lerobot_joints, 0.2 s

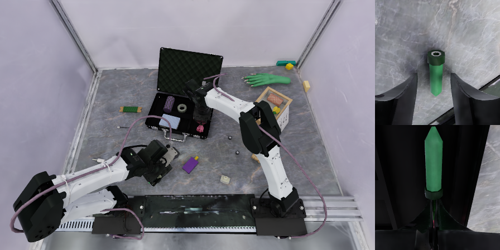R joints 38 132 108 -55 15 50, 380 -27 31, 31 -8 -95, -23 -97 1, 4. L joints -47 64 28 -36 0 2, 124 172 21, 21 -23 -95, -75 -66 0, 42. Camera -112 15 859, 49 3 -87, 1 -100 -3
{"right_j1.pos": 38.1, "right_j2.pos": 131.8, "right_j3.pos": 107.7, "right_j4.pos": -54.7, "right_j5.pos": 14.6, "right_j6.pos": 49.8, "right_grip.pos": 4, "left_j1.pos": -47.0, "left_j2.pos": 64.0, "left_j3.pos": 28.4, "left_j4.pos": -36.1, "left_j5.pos": 0.0, "left_j6.pos": 1.8, "left_grip.pos": 46}

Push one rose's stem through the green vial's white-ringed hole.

{"right_j1.pos": 37.9, "right_j2.pos": 131.8, "right_j3.pos": 107.7, "right_j4.pos": -54.5, "right_j5.pos": 14.3, "right_j6.pos": 49.4, "right_grip.pos": 0, "left_j1.pos": -47.5, "left_j2.pos": 65.3, "left_j3.pos": 27.9, "left_j4.pos": -33.9, "left_j5.pos": 0.3, "left_j6.pos": 1.7, "left_grip.pos": 46}
